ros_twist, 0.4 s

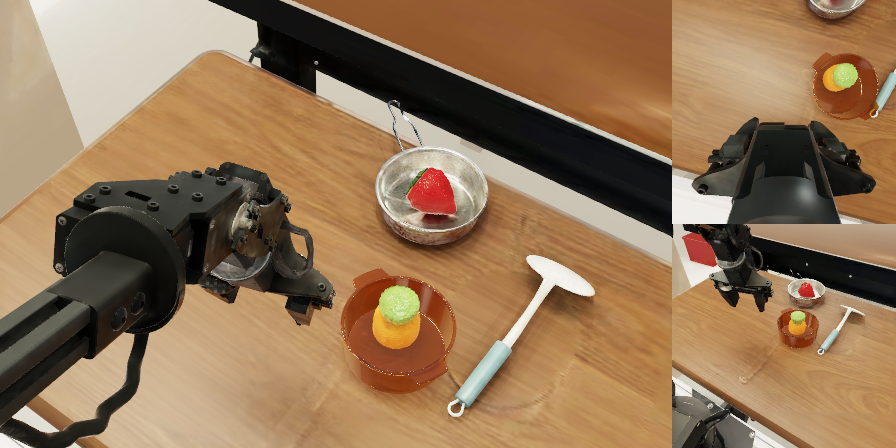R 223 56 112, 32 8 -94, 25 -97 0, 46. Camera -9 -144 575, 52 33 -79, 53 -85 0

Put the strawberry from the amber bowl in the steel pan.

finished: true
